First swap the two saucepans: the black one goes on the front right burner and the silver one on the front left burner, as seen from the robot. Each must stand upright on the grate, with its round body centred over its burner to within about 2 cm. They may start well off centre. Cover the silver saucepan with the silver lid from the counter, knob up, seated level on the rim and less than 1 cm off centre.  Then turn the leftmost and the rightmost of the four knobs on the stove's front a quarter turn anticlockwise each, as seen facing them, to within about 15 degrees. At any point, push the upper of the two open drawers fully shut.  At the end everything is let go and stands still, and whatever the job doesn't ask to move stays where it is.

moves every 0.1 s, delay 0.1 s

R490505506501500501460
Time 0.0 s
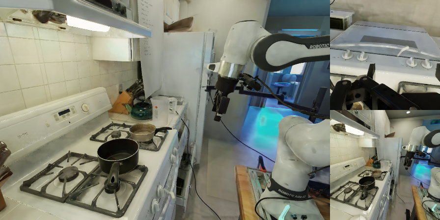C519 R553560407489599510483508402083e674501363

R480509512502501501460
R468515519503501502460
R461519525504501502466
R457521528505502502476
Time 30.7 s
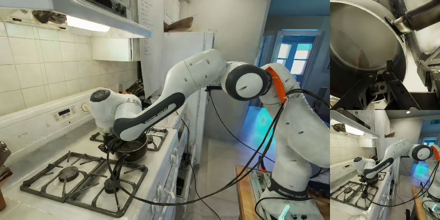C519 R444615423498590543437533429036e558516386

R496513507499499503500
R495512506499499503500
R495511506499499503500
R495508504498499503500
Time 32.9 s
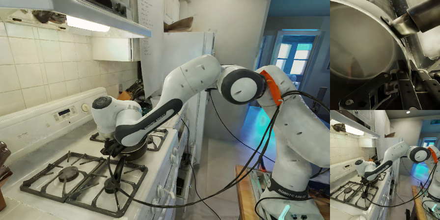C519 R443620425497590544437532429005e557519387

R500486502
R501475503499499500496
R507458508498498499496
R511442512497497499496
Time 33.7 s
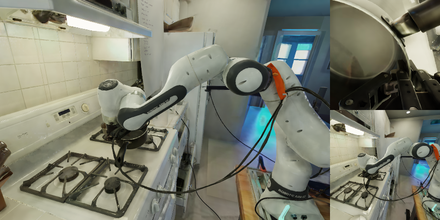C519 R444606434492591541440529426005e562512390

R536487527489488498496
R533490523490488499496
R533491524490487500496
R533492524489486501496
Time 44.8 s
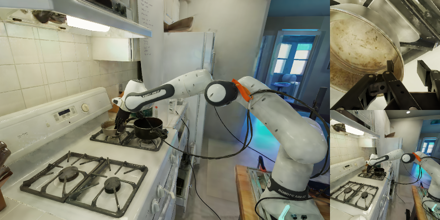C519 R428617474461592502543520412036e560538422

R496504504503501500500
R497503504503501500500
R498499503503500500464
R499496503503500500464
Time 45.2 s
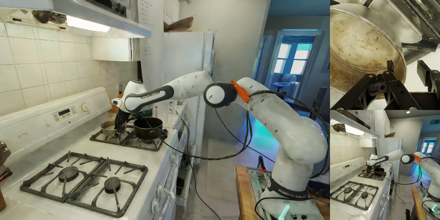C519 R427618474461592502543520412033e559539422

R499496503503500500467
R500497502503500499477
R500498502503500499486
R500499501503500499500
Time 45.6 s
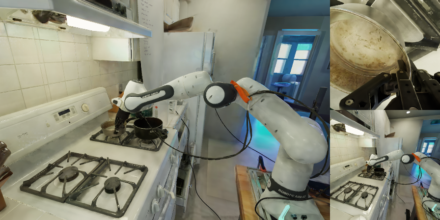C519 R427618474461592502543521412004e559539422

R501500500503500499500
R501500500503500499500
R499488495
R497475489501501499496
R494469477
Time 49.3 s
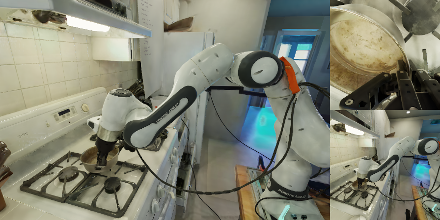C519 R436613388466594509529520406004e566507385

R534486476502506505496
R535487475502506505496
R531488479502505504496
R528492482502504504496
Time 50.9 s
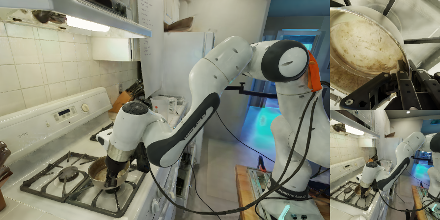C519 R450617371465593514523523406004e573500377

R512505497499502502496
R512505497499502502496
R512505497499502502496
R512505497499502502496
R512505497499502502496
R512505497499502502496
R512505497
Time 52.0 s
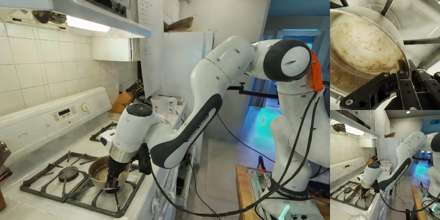C519 R451617371463592514522523405004e574500377

R507505500
R506505501
R505505501
R505505501
R505505501500501499532
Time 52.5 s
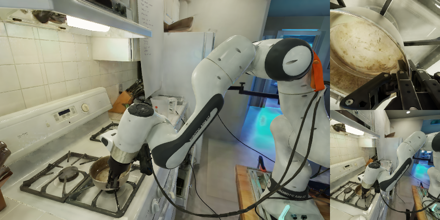C519 R452617370463592514521523405004e574499376

R505505501500501499532
R505505502500501499530
R501500503500501500521
R496496503500501501512
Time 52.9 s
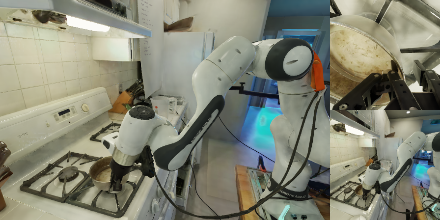C519 R454619370465593514521523405034e574499376

R494494504
R494494504
R494494504
R494494504
R494494504
R494494504
R494494503
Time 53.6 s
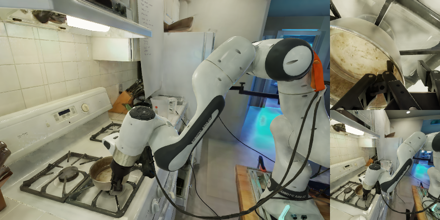C519 R454619370465593514521522405037e574499376

R495494502
R496483498
R498474494
R501457484500502499515
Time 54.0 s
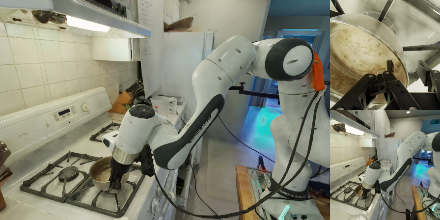C519 R453617370463592514520523405037e575499376

R505445475499504497515
R509452464496510495513
R511464456494514494500
R511481461494514494500
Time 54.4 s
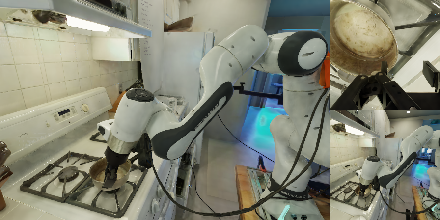C519 R453601362464592514513520403052e580495375

R510493460493516493500
R509499459492518492500
R507501466493516493500
R505502461493516493500
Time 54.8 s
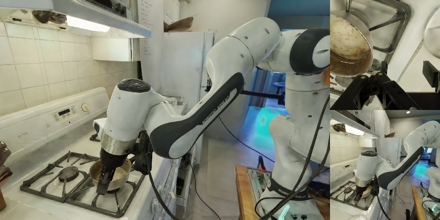C519 R456598351469594513500514401052e582494372

R505504459492517492500
R504506463493515493500
R503506464493514493500
R502507468494513493500
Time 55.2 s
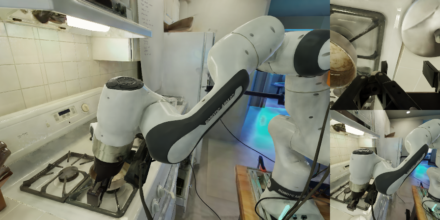C519 R458598339475596511484507402052e581496369

R502507471494512493500
R502506476496509494500
R502506479496508494500
R502506481496507495500
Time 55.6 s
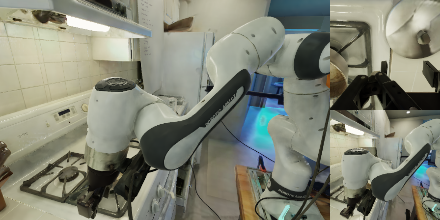C519 R458598333478597509475503403052e579497367

R503505483497506495500
R503505484497505495500
R503505485497505495500
R503505485497505495500
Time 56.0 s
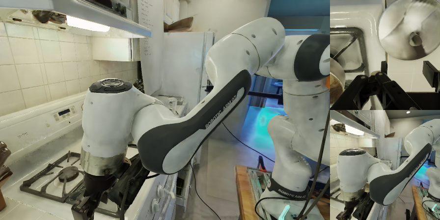C519 R458599330480598508469501405052e578498366

R504505485497505494500
R504505487498504495500
R503505490498502495500
R503504492498501495500
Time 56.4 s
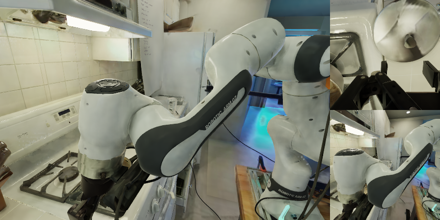C519 R459599327481598507466500406052e577499365

R503504494498501495500
R502504494499501496500
R502504495499501496500
R503504495499500496500
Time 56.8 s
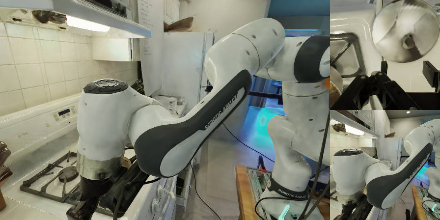C519 R458599327481598507465500406052e577499365

R503504495499500496500
R503504495499500496500
R503504495499500496500
R503504495499500496500
R503504495499500496500
R502504495499500496500
R500503497
R499501499
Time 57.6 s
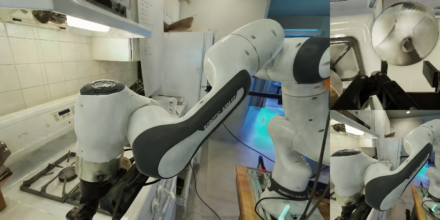C519 R459600326484598507464501407052e576500364

hold
hold
hold
hold
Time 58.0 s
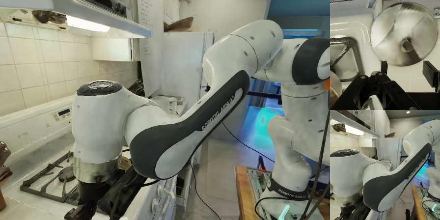C519 R459600326484599507464501407052e576500364

hold
hold
hold
hold
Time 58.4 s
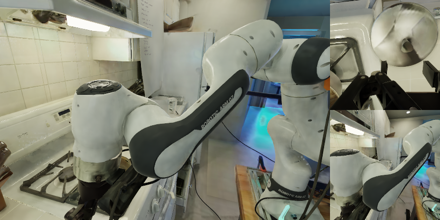C519 R459600326485599506465501407052e575500364

hold
hold
hold
R497509497
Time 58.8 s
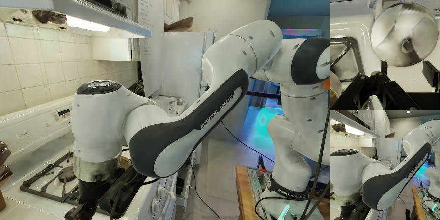C519 R459600326485599506465501406052e575501364

R494517494
R490529492
R488536490
R486534491
R487530492500501503500
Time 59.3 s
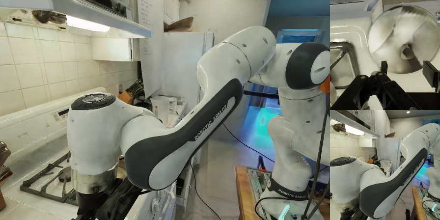C519 R458609324488599506466502406052e571504363

R489525494500501504500
R491520495500501504500
R493512497500501505500
R493509498500501505500
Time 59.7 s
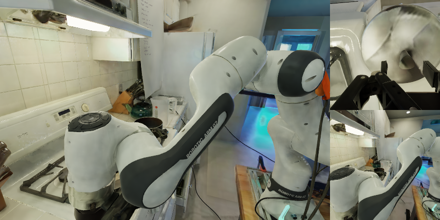C519 R457616323488599506466501406052e568507362

R494508499501501504500
R495509499501502504500
R495508500501502504500
R495508500501502504500
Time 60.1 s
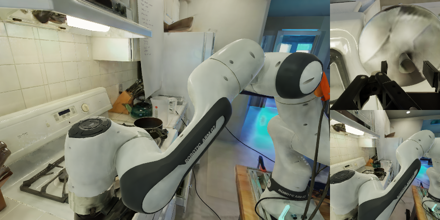C519 R457618323488599505466501406052e567509362

R495507500501502505500
R495505500501502505500
R495503500501502505500
R496500501501502504460
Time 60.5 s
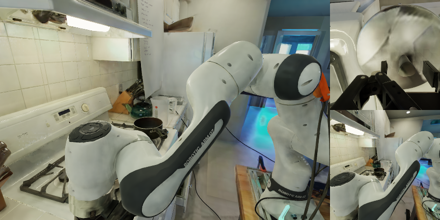C519 R457620322488599505466500406052e566509362

R497497501501502504460
R498497502502501503460
R499498502502501503461
R499498502502501503470
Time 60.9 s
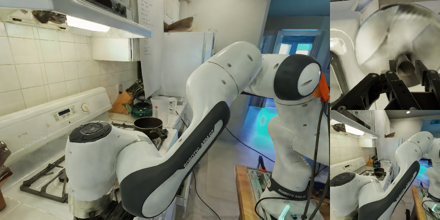C519 R456620322487599505466500406028e566509362

R499498502502501503475
R499498502502501503475
R499498502502501503475
R499498502502502503490
R499498502502502503490
R500498501
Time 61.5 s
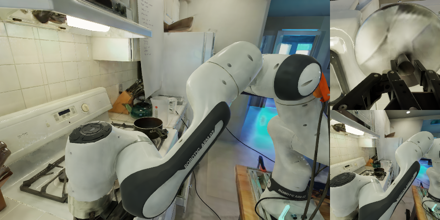C519 R456620322487599505466500406026e566509361

R500498501
R500498502
R501499502
R501499502
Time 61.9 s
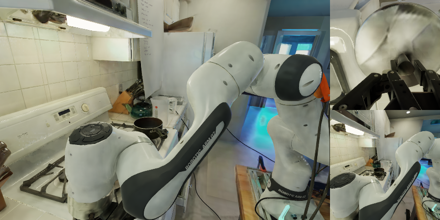C519 R456620322486599506465501406026e567509361

R501499502
R501499502
R502499502
R502499502
R502499501
R502499501
R502499501
R502499501
R502499501
R502499501
R503499501
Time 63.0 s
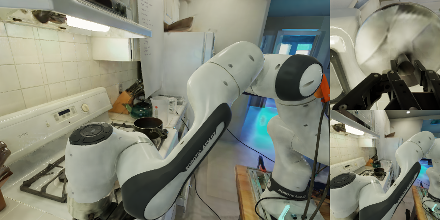C519 R455620322485599506465501406025e567509361

R503499502
R503499502
R503499502
R503499502
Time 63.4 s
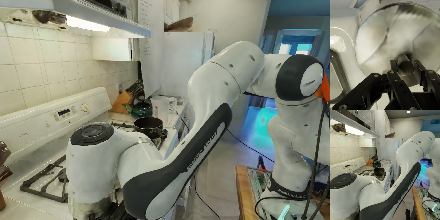C519 R455620322484599506464500407025e567509361

R502488503
R502476505
R500456510
R501439516
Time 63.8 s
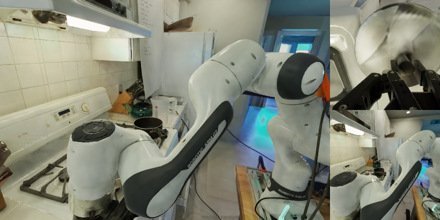C519 R455617323483598506464500407025e568508361

R501435530
R500436541499498497490
R499454548499498496490
R498472549498498496490
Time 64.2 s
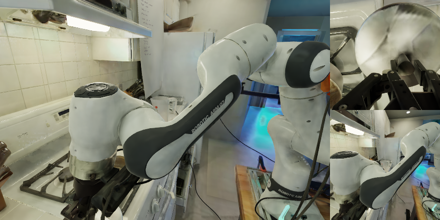C519 R453599332481598508463501407025e574502365

R499486547498498496490
R500496544498497496490
R501499542498497496490
R500498542497497496490
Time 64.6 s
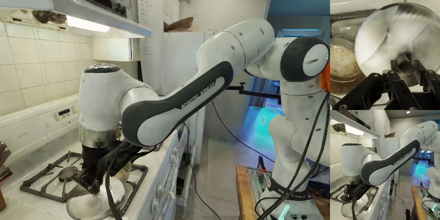C519 R451594348482598509462502408025e576499370

R499496542497497497490
R498495543497497497490
R498495542497496498490
R498496542497496498490
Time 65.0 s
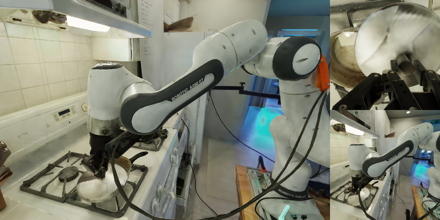C519 R450593365484598509462502408025e576498375

R497496541497497498490
R496496541497497498490
R495500538497497499490
R495503532496496499490
